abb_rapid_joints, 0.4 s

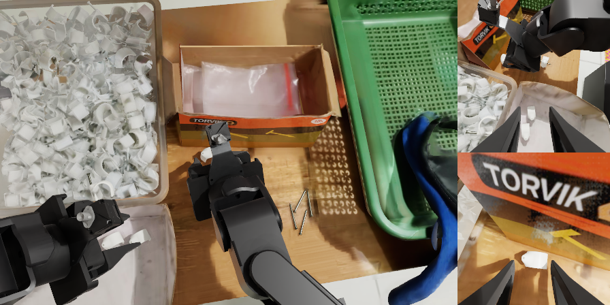R joints -34 3 50 -66 -29 -30 42, 570 -3 21, 70 16 -70, 22 -98 0, 41. L joints 29 -26 -22 85 52 -52 -64, 456 116 136, 24 -71 -67, -95 -32 0, 32. Camera 373 56 709, 29 -12 -95, -10 -99 9
T_ROB_R: MoveAbsJ [-34.5,3.0,49.8,-65.7,-28.7,-29.8,41.6], vmax, fine, tool0;
T_ROB_R: g_MoveTo 40.5;
T_ROB_L: MoveAbsJ [29.1,-26.4,-21.6,84.7,52.1,-51.8,-64.4], vmax, fine, tool0;
T_ROB_L: g_MoveTo 31.9;

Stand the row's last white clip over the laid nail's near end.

T_ROB_R: MoveAbsJ [-35.1,2.9,49.6,-63.8,-29.6,-28.4,41.0], vmax, fine, tool0;
T_ROB_R: g_MoveTo 40.1;
T_ROB_L: g_MoveTo 32.9;
